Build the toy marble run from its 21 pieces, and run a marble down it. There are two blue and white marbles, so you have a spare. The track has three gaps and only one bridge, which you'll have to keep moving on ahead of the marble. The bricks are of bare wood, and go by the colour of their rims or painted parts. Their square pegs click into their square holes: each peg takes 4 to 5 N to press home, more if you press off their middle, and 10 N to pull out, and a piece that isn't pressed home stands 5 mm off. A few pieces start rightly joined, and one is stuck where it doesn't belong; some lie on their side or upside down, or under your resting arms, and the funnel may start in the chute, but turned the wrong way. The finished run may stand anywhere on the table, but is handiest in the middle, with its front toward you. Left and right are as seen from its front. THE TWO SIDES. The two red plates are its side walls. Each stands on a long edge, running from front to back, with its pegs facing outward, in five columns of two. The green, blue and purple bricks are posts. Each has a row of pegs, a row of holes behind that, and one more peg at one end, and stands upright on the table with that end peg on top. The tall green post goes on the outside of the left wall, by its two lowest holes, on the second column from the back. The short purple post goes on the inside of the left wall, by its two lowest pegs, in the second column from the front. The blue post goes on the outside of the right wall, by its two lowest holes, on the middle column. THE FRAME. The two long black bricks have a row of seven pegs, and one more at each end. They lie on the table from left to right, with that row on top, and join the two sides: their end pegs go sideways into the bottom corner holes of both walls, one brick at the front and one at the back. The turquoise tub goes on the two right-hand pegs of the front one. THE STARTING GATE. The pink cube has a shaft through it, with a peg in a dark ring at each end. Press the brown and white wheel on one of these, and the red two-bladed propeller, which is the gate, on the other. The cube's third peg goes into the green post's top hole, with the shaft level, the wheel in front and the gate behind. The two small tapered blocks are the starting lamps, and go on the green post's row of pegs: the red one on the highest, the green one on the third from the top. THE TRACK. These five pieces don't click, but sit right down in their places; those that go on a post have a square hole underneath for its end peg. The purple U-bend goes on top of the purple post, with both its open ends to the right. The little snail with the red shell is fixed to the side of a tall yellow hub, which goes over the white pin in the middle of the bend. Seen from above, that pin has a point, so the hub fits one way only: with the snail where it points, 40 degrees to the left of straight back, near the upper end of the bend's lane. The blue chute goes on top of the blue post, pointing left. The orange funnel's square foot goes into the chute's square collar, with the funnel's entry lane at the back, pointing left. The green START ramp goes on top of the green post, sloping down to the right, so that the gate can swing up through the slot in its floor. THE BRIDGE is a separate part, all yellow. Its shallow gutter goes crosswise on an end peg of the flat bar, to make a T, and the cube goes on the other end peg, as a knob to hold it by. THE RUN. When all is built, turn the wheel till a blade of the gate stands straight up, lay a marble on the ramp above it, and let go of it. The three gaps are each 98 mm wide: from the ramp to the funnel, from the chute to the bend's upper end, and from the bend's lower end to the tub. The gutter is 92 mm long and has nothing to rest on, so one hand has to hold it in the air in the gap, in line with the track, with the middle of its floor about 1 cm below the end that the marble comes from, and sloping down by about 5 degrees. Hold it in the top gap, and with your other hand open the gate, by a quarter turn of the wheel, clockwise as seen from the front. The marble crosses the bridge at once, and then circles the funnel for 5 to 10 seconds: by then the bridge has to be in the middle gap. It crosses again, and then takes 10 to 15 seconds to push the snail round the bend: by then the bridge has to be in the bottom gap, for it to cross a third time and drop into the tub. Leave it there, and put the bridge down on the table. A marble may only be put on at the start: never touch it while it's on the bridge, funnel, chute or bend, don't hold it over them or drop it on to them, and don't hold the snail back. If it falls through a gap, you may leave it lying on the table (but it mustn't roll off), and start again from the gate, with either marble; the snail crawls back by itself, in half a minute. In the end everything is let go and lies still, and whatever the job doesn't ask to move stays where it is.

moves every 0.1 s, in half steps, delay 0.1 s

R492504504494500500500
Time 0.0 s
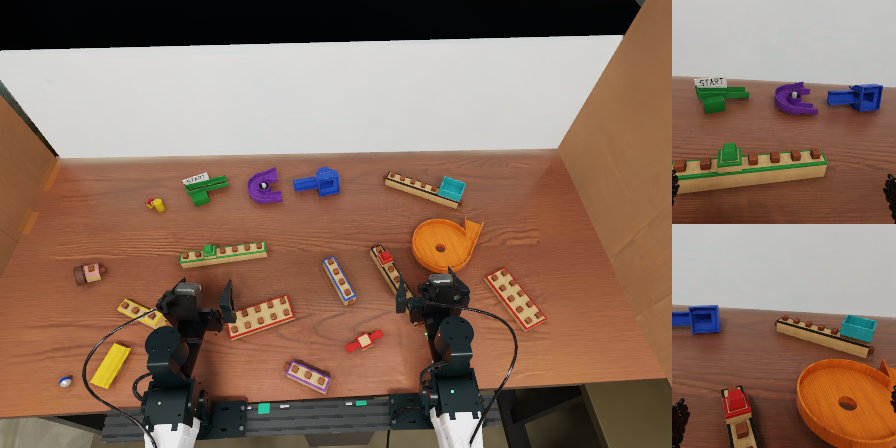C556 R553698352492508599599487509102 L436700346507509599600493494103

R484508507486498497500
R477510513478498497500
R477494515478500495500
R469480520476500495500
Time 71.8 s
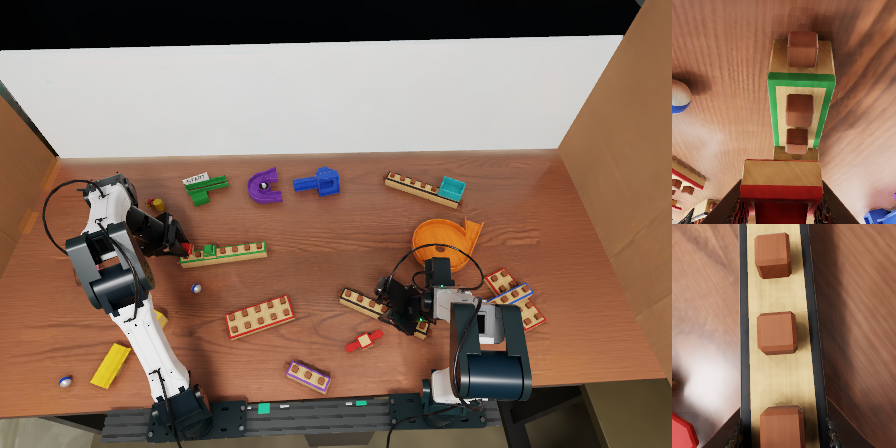C556 R533740345441578522541505591032 L410724380547588505484503599031

L479502509508500502490
L482506507508500502490
L484510503
L488514497
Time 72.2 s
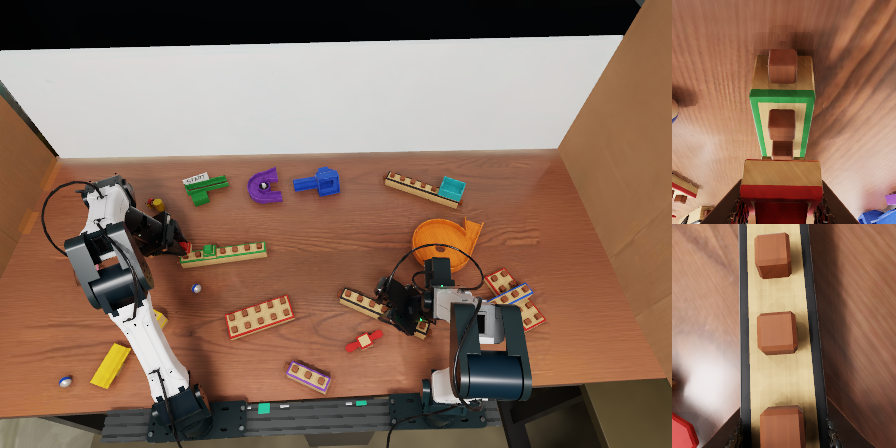C556 R533740345441578522541505591032 L408725381546588507484500599031

L488512495
L488508495
L488504497
L488500497
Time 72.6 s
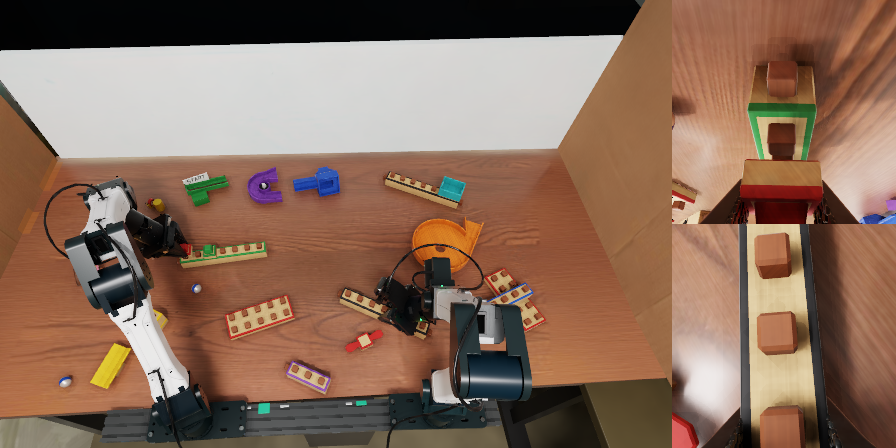C556 R533740345441578522541505591032 L408727381546588508484500599031

L488500497
L488500497
L488500497
L488500497
L488500497
L488500497
L490500497
L496500500
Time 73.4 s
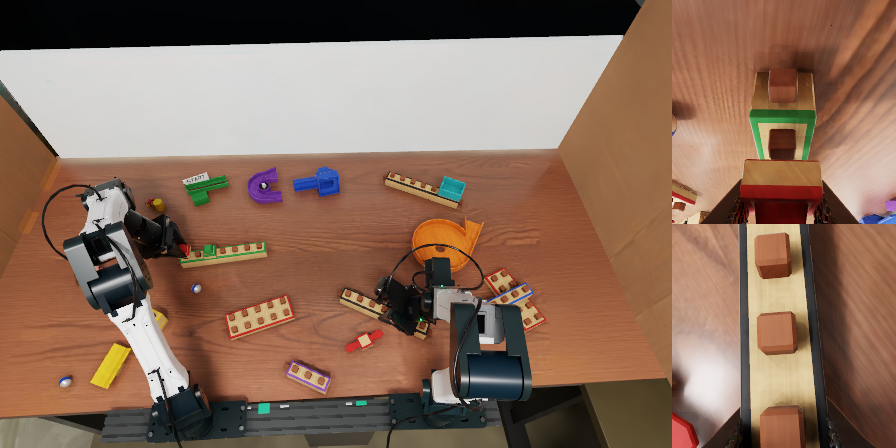C556 R533740345441578522541505591032 L407727381546588508484500599031

hold
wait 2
L500504502
L500510500
L502510500
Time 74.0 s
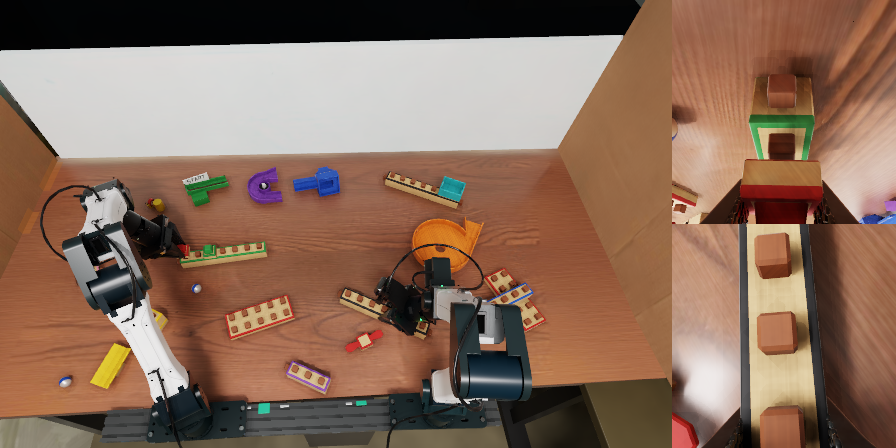C556 R533740345441578522541505591032 L406728381546588508484499599031

L502506498
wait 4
L502500500500498498490
hold
hold
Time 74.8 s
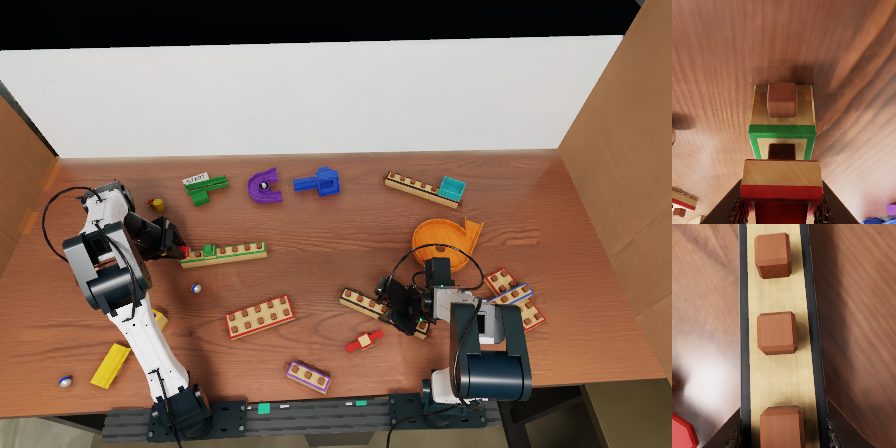C556 R533740345441578522541505591032 L406729381546588508484499599031

hold
hold
hold
L502498502500498496490
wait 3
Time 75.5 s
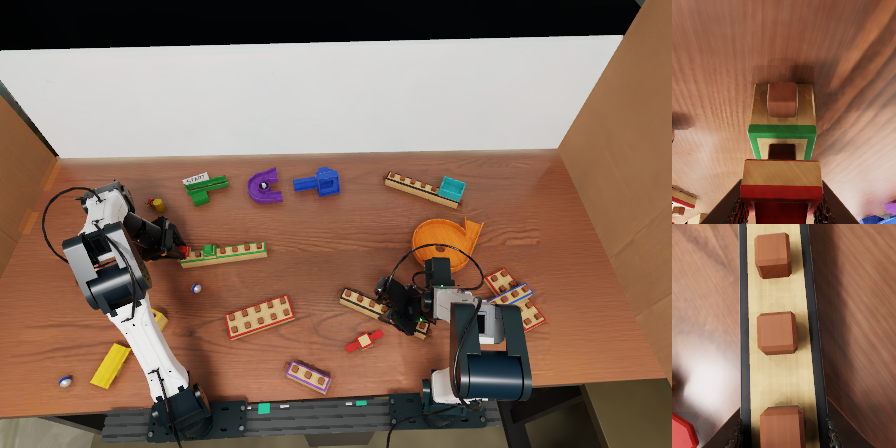C556 R533740345441578522541505591032 L406729381547588509484499599031

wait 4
L500502502
L498504502
L500508500
L500510500
L500512498
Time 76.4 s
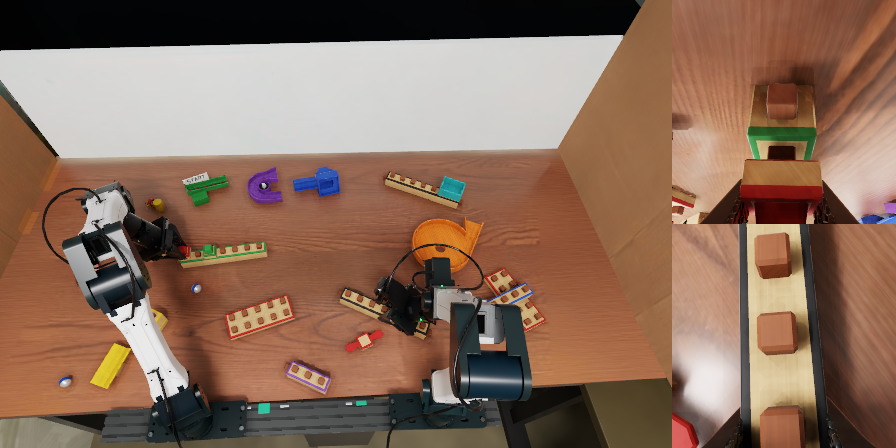C556 R534740345441578522541505591032 L406730381547588509483499599031

L502512498
L502510496
L502508494
L502508494
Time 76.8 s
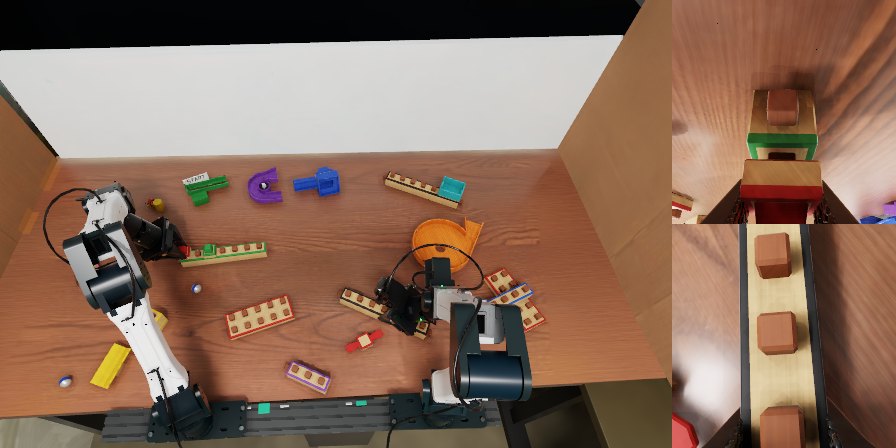C556 R534740345441578522541505591032 L406730381547588510483498599031

L502508494
L502506494
L502506494
L502506494
L502508494
L502506494
L502506494
L502506494
L502504494
L502504494
L502504494
L502504494
L502504494
L502504494
L502504494
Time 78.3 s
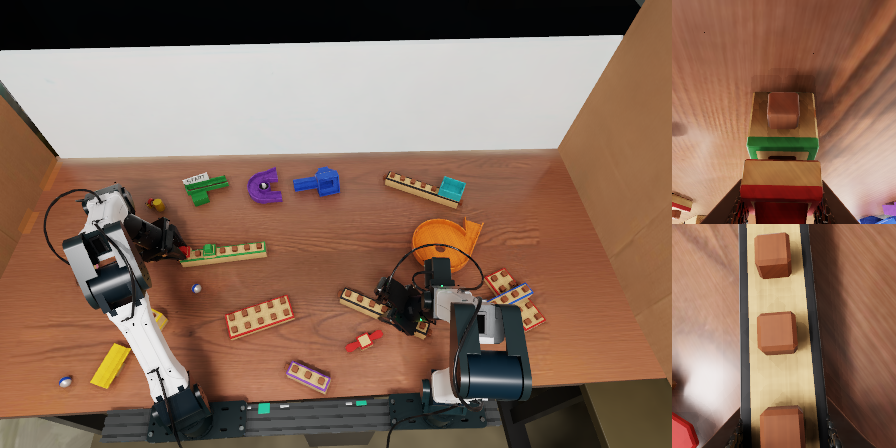C556 R534740345441578522541505591032 L406731381548587510483498599031

L502504494
L502502496
hold
hold
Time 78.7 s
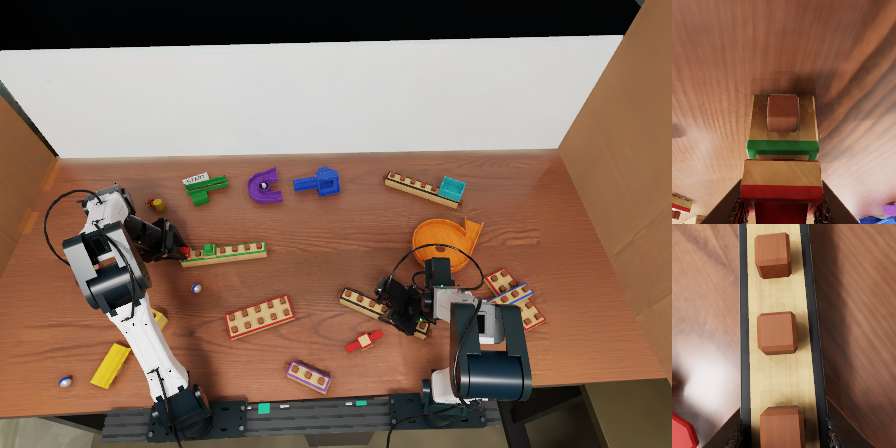C556 R534740345441578522541505591032 L406731381548587510483498599031

L498510498
L496520496496504504490
L494528494494504504490
L493534490492504506490
L491544487490504507490
L487548485487504509490
L489546485487504509490
L489546485487504509490
L493534490490504505490
L496522492494502504490
L498514496496502502490
L502504498498502500490
L502502498
L502502500
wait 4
L500502500500500500524
L498500500500500500524
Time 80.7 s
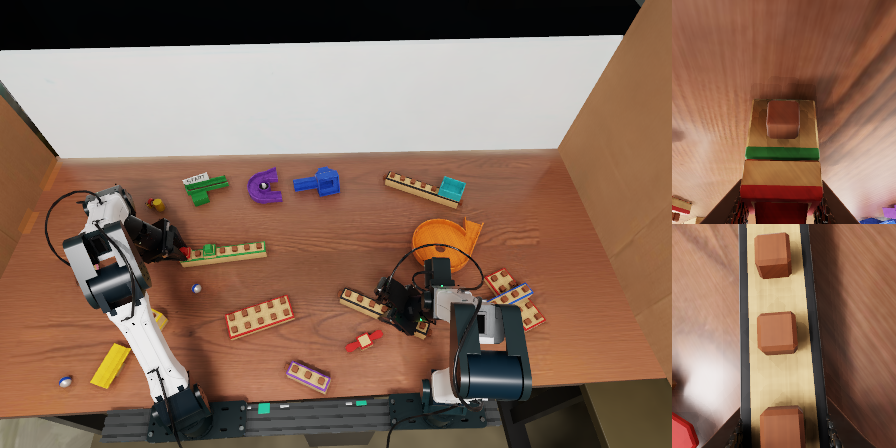C556 R534740345442578522541505591032 L406732381548587510483498599032

L494492500500500500520
L492482500
L486470501
L476460507506500502500
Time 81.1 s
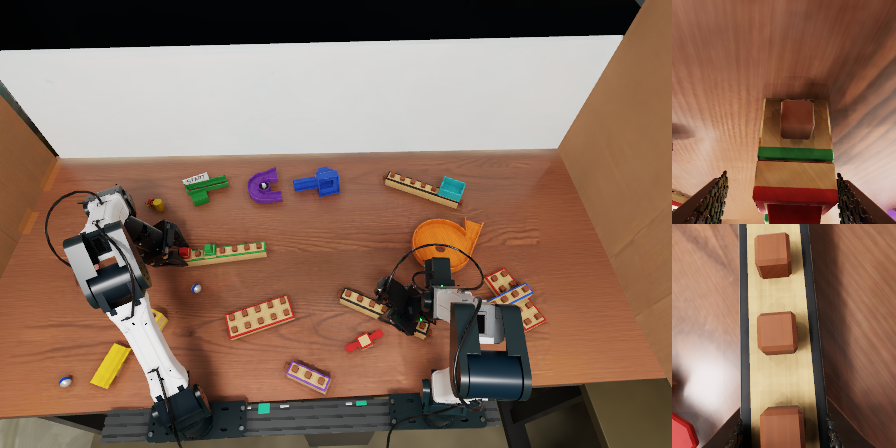C556 R534740345442578522541505591032 L407732380549587507483502599054

L465442510508500506500
L461430510508500508500
L497436516507502518500
L533448522506502526500
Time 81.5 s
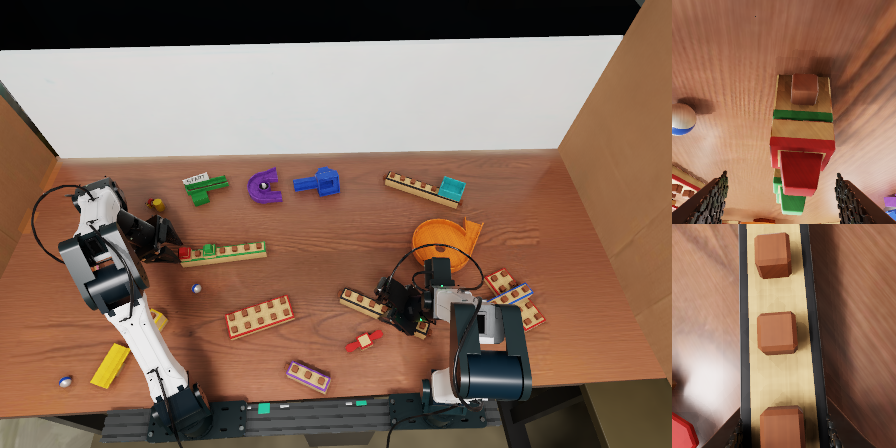C556 R534740345442578522541505591032 L404725379549587506482503598054

L543452518504500526500
L565450520504498528500
L567458520504496530500
L571468516502494530500
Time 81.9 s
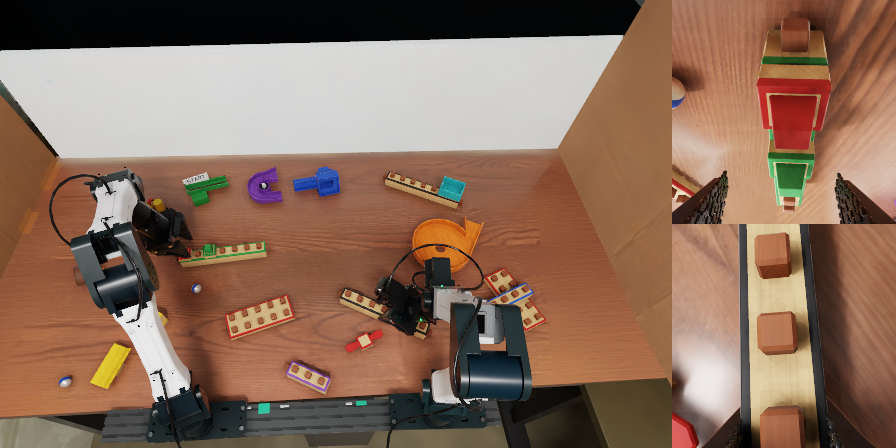C556 R534740345442578522541505591032 L413722381538592504486502599054

L575472516502492532500
L573470516502490532500
L569468516502490532500
L567468518504490532500
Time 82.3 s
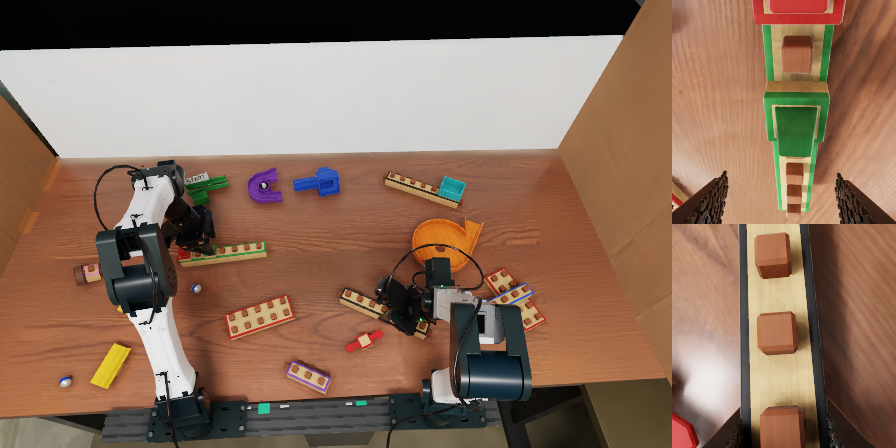C556 R534740345442578522541505591032 L427723383525597500487504599054

L561468522506490530500
L551464523508490527500
L541464526513490523500
L530468528513490521500
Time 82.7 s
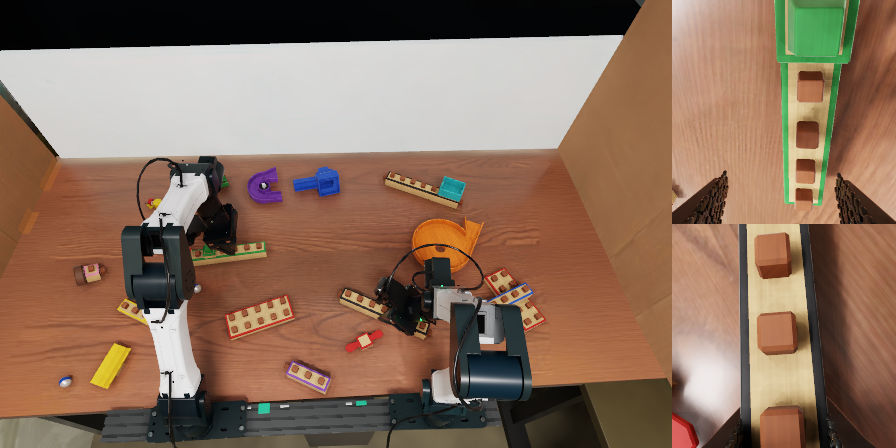C556 R534740345442578522541505591032 L439723384512599497487505599054

L527474526511492517500
L523476525511494515500
L515480521507494510500
L507490516506496508500
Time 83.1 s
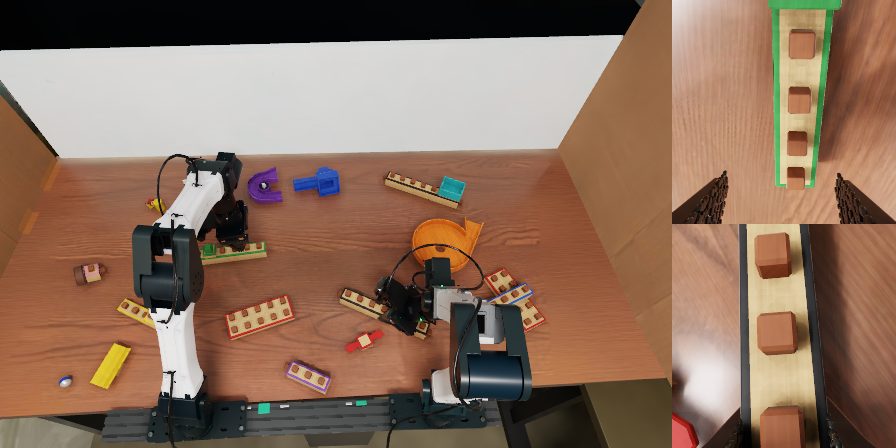C556 R534740345442578522541505591032 L444722386504600499485502599054

L503496516506496504500
L503498514508498504500
L505502512506498502500
L505508510
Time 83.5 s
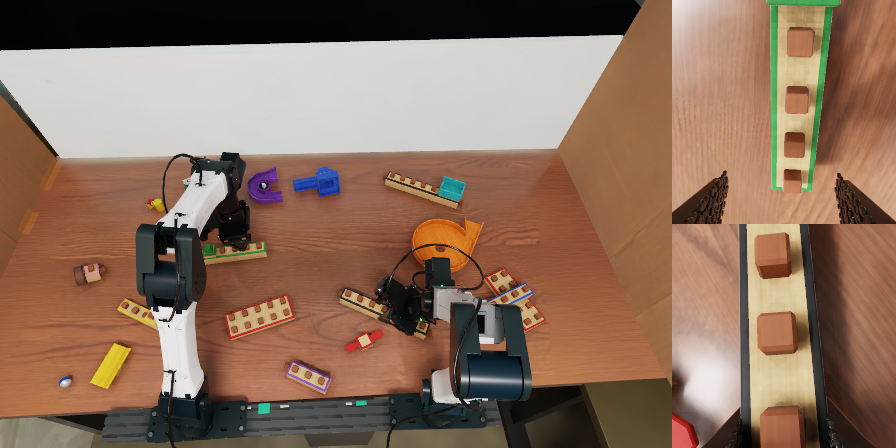C556 R534740345442578522541505591032 L444722386502600499483501599054

L506506506
L504504504
L504500504
L504498504
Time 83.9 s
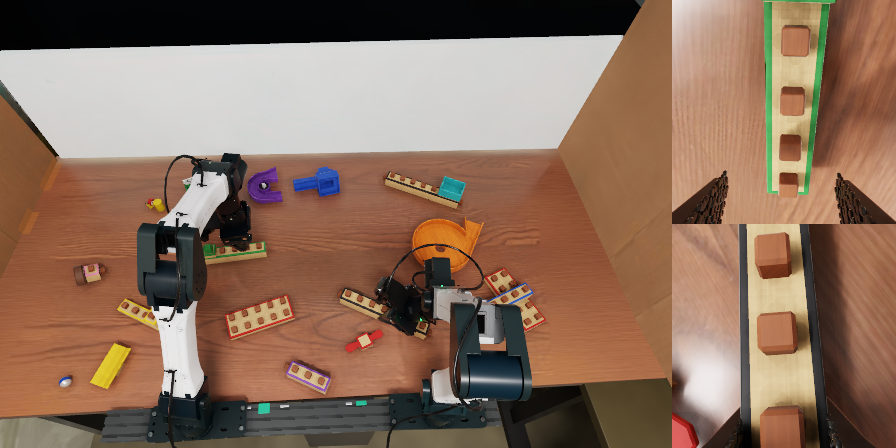C556 R534740345442578522541505591032 L445724387502600499483501599054

L504498504
L504496504
L504496506
L504496506
L506496506
L504496506
L504496506
L504496506
L504496506
L504504506
L504512504
L502526502
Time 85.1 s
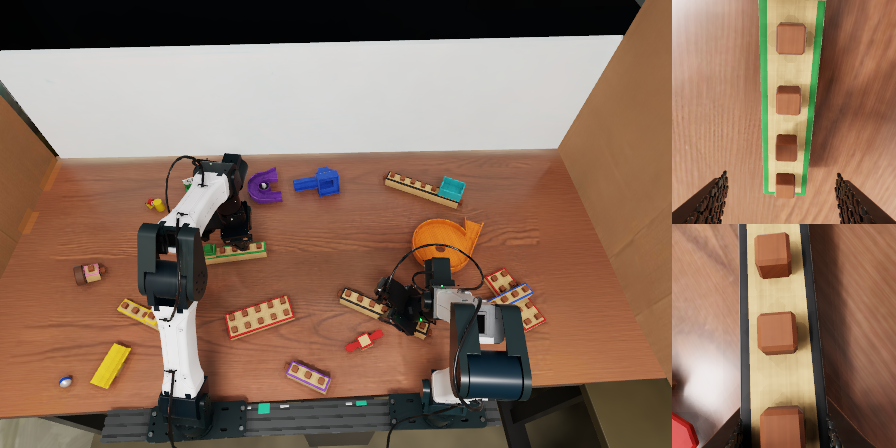C556 R534740345442578522541505591032 L445724387502600501483500599054

L500536502
L498548500500500504500
L498556498
L498548498
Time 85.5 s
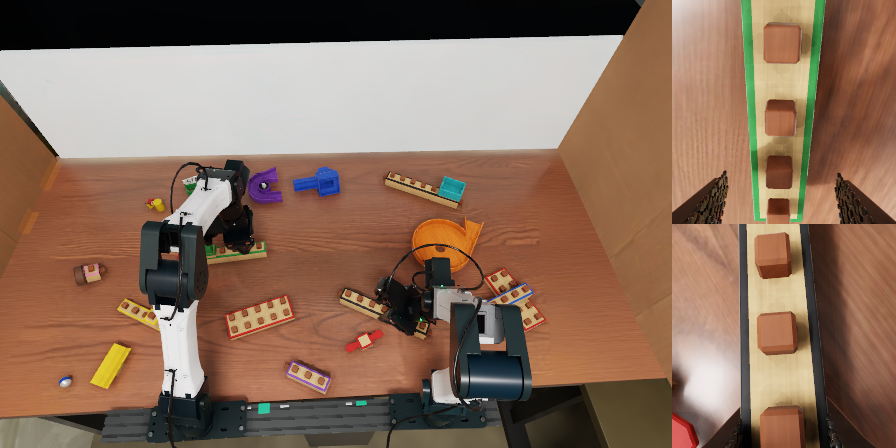C556 R534740345442578522541505591032 L445731388501600502483498599054

L498540498
L500526500
L500520500
L500512500
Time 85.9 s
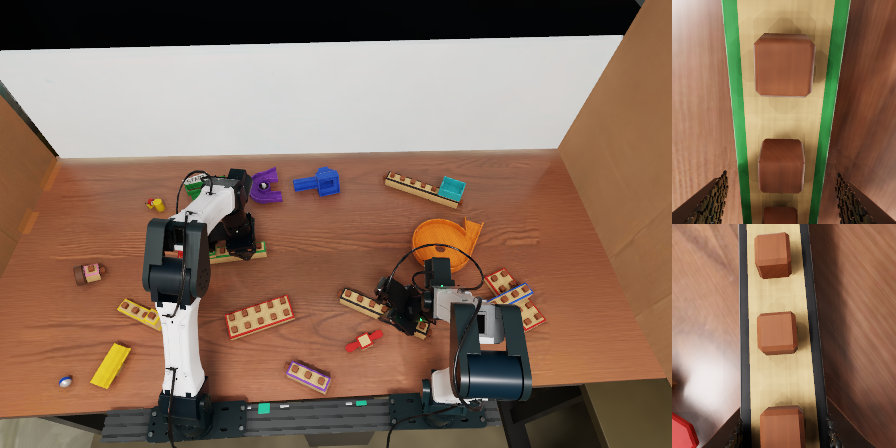C556 R534740345442578522541505591032 L445737388501600501483499599054

L500508500
hold
hold
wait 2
L500502500500500500460
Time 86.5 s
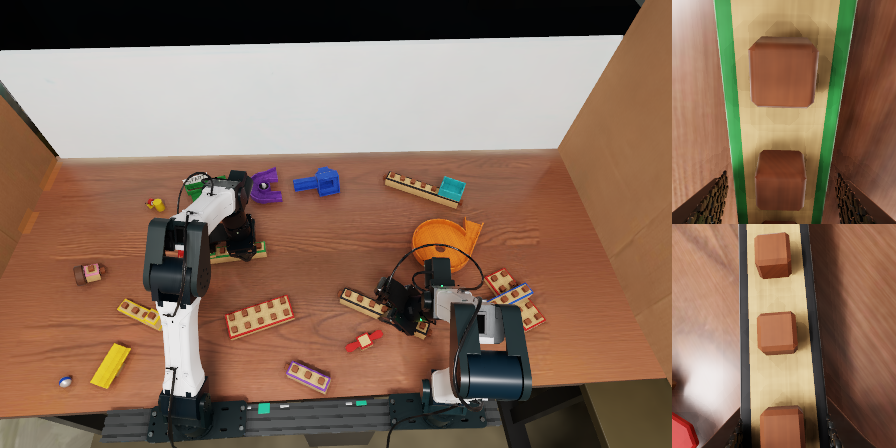C556 R534740345442578522541505591032 L444738388500600501483499599054

L500500500500500500460
L500500500500500500468
L500500500500500500470
L500500500500500500470
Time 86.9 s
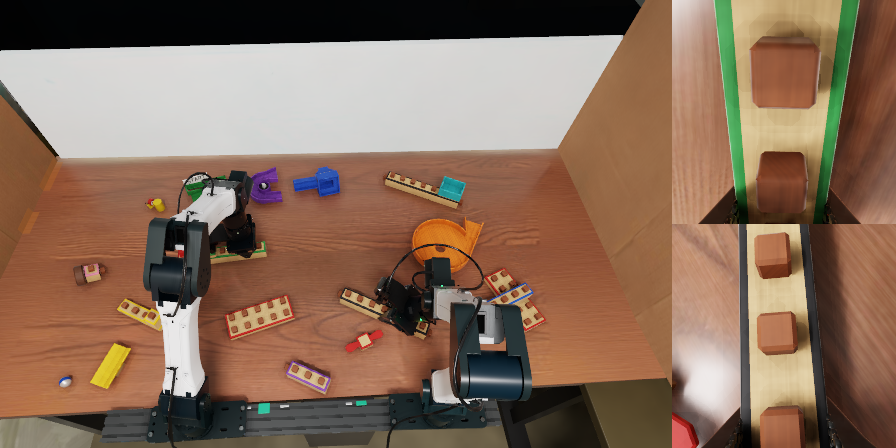C556 R534740345442578522541505591032 L445739388500600501483499599031

L500500500500500500470
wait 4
L500490500
L500480500
L500468500
L500454502
L502440494504514500490
L505426490508526498490
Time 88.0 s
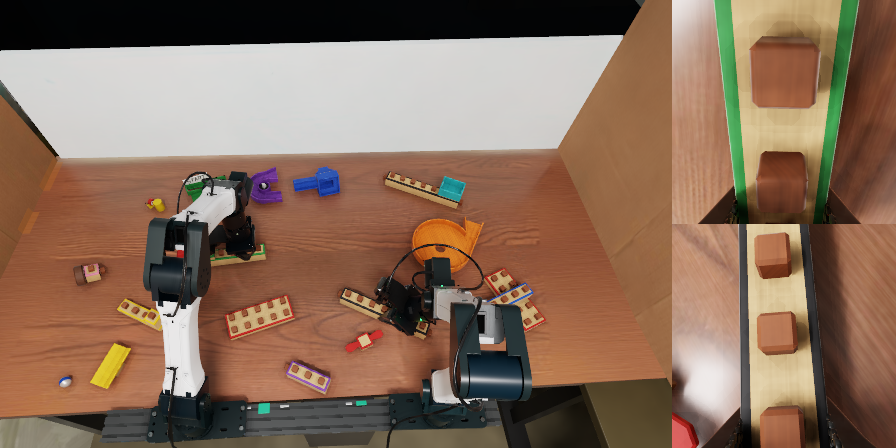C556 R534740345442578522541505591032 L444738385500600497483503598032

L507424480512542499490
L508424470514552499490
L508440458512556499490
L507452456510558499490
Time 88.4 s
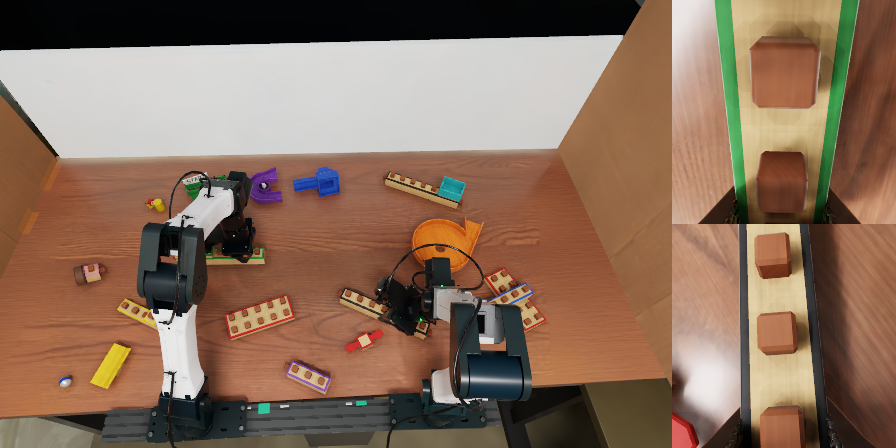C556 R534740345442578522541505591032 L445733380500600497500503600032

L505460456510560499490
L504460458510560499490
L506458458510562499490
L506460460510562499490
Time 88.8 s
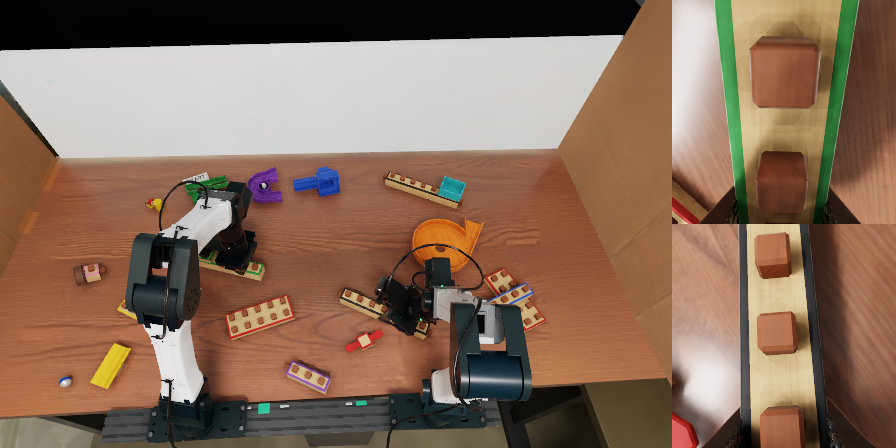C556 R534740345442578522541505591032 L446731370500600496527504596032

L506462460512562499490
L506464460512560499490
L506464460512560499490
L506464460510560499490
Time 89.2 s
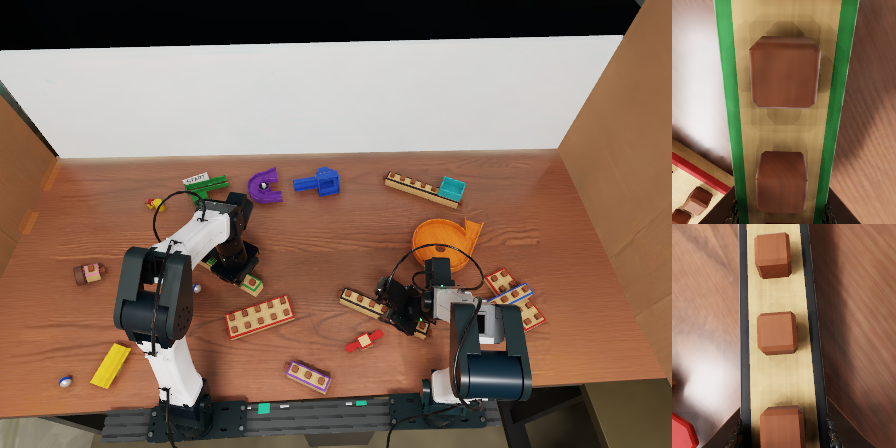C556 R534740345442578522541505591032 L447730361499600496552504585032

L504466460510560499490
L504468460510560499490
L504470458510560499490
L506472460510560499490
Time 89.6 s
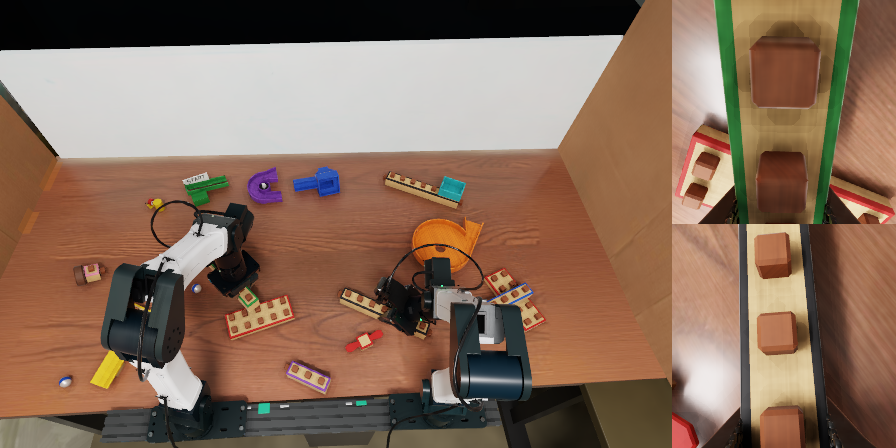C556 R534740345442578522541505591032 L448728352499600496574503568032

L503474476510546499490
L503482482510540499490
L501488482510536499490
L503490482510534499490
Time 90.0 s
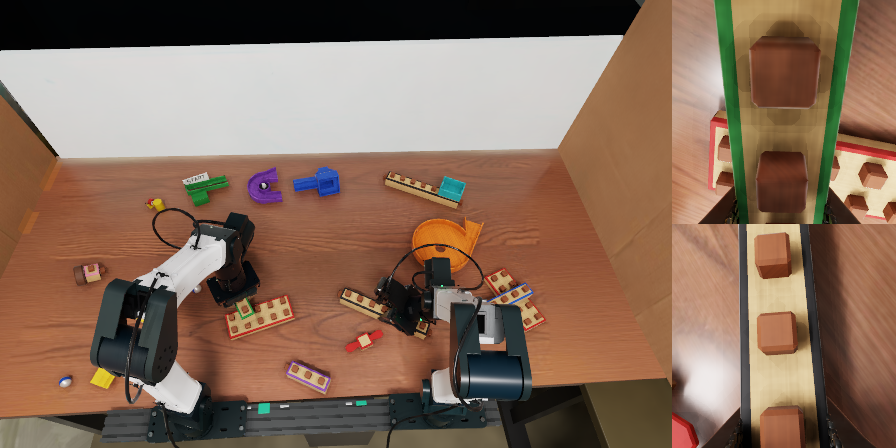C556 R534740345442578522541505591032 L449728346499600496587502550032

L502486492510528499490
L502488502510520499490
L502492508510512499490
L500496508510508499490
